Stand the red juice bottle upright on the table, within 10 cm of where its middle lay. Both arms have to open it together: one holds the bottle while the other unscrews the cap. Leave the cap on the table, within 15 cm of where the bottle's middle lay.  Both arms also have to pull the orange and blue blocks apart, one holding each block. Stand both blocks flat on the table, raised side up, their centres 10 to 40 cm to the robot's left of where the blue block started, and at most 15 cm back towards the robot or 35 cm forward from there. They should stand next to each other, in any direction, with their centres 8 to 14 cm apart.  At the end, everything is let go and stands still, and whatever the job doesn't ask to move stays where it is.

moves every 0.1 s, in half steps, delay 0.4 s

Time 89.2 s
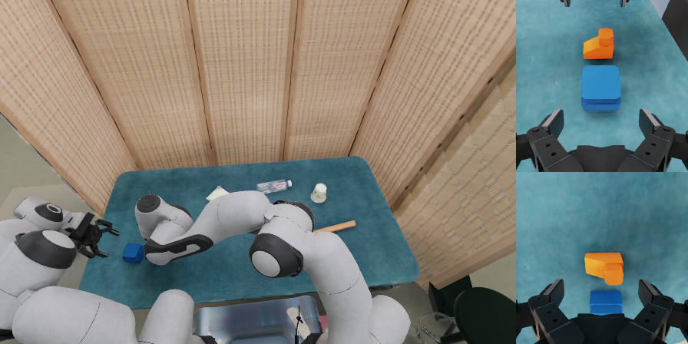C550 R398746361479598502489500401085e514643321 L353749364564577492489499401085e379635293

R498504496 L508498499
R498504496 L508498499
R498504496 L506498501
R498504496 L506498501
R500504498 L506498501
R500504498 L506498501
L506498501
L506498501
L504498500
hold
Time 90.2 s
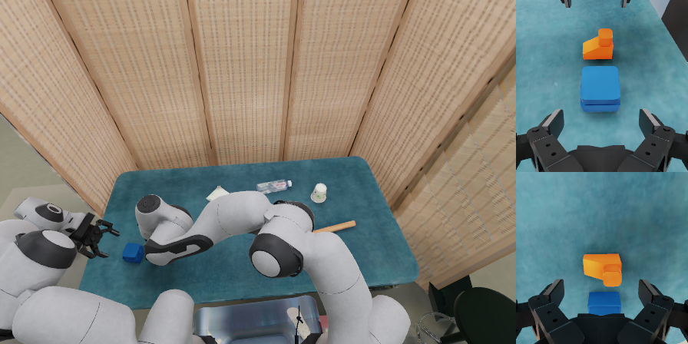C550 R398747360479598502489500401085e514643321 L353749363564576492488499401085e379635293

hold
hold
hold
hold
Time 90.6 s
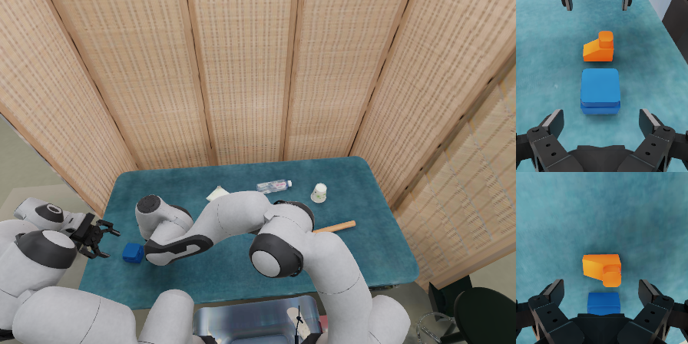C550 R398747360479598502490500401085e514643321 L354749363565576492489499401085e379635293

hold
hold
hold
hold
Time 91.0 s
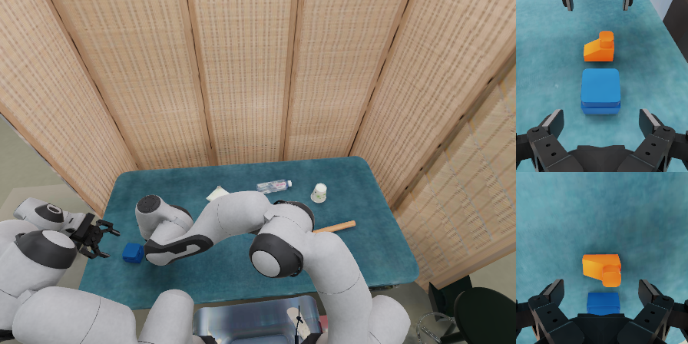C550 R398747360479598502490500400085e514643321 L354749363564576493490499401085e379635292

hold
hold
hold
hold
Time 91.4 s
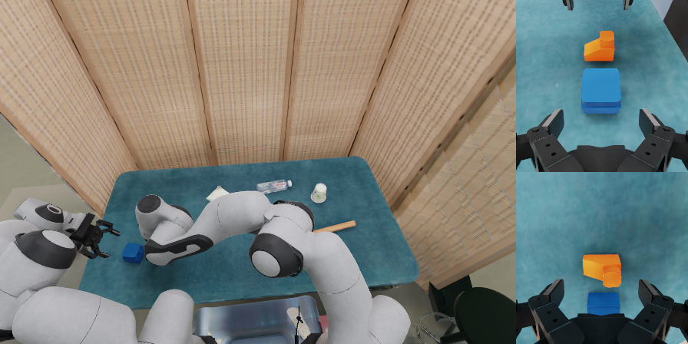C550 R398747360479598502490500400085e514643321 L354749363564576493490499401085e379635292

hold
hold
hold
hold
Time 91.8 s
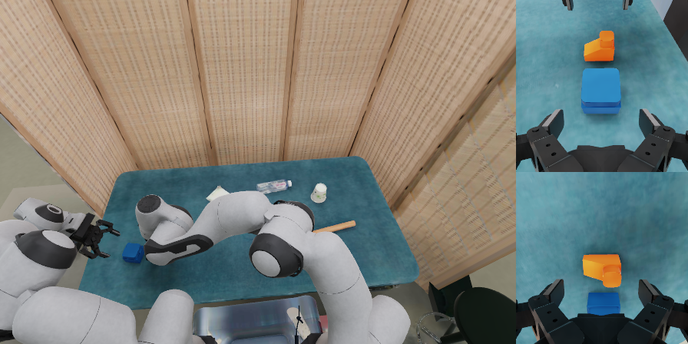C550 R398747360479598502490500400085e514643321 L354749363564576493490500401085e379635292

hold
